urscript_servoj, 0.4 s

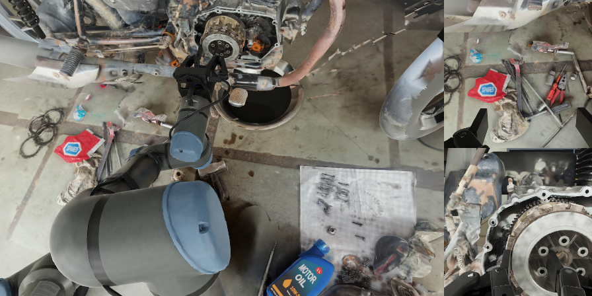R joints -68 -122 -110 52 74 -1, 749 -139 415, 100 10 0, 10 -100 -1, 39. L joints -44 -53 -110 -84 71 41, 372 282 528, 50 4 -86, 1 -100 -4, 88. Camera 249 -377 971, 36 21 -91, 25 -96 -12
servoj([-1.1915, -2.1321, -1.9135, 0.9083, 1.2850, -0.0139]) # right
rq_move(142) # right
servoj([-0.7766, -0.9189, -1.9176, -1.4580, 1.2367, 0.7122]) # left
rq_move(0) # left

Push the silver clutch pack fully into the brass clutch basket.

servoj([-1.2028, -2.1585, -1.8626, 0.8824, 1.2967, -0.0138]) # right
rq_move(255) # right
